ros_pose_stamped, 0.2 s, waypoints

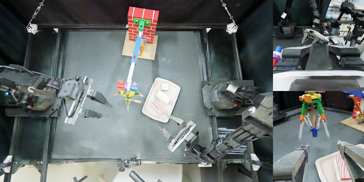R -125 -139 157, 70 71 -3, 71 -70 -2, 43. L -104 76 346, -32 -90 -30, -94 28 17, 25. Camera -165 -10 877, 23 -1 -97, -1 -100 1
right_pose: {position: {x: -0.1253, y: -0.1388, z: 0.1573}, orientation: {x: -0.665, y: -0.272, z: -0.639, w: 0.276}}
right_gripper: {position: 0.0429}
left_pose: {position: {x: -0.1038, y: 0.0755, z: 0.3459}, orientation: {x: 0.521, y: -0.615, z: 0.295, w: 0.512}}
left_gripper: {position: 0.0251}

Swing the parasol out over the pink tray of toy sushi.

right_pose: {position: {x: -0.1340, y: -0.1731, z: 0.1714}, orientation: {x: -0.671, y: -0.287, z: -0.627, w: 0.272}}
right_gripper: {position: 0.0437}
left_pose: {position: {x: -0.1255, y: 0.0506, z: 0.3397}, orientation: {x: 0.538, y: -0.571, z: 0.296, w: 0.544}}
left_gripper: {position: 0.0260}
